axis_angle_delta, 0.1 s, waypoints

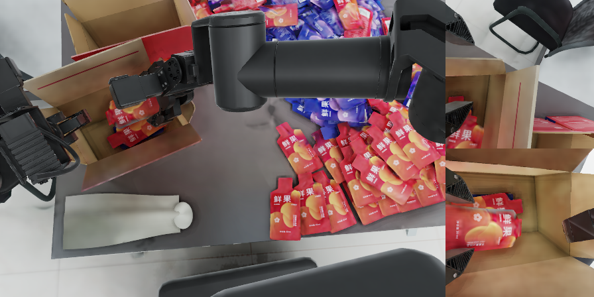R 497 168 127, 17 49 -86, 93 22 31, 62. L 442 331 169, 47 20 -86, 39 -92 0, 78. Camera 150 49 833, 30 -4 -95, -13 -99 0

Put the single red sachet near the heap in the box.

right position: 0.1 0.7 -3.3; rotation: -0.35 0.08 0.93 2.7; gripper: 5.1
left position: 0.7 0.1 -3.6; rotation: -0.46 0.71 -0.53 1.0; gripper: 7.8
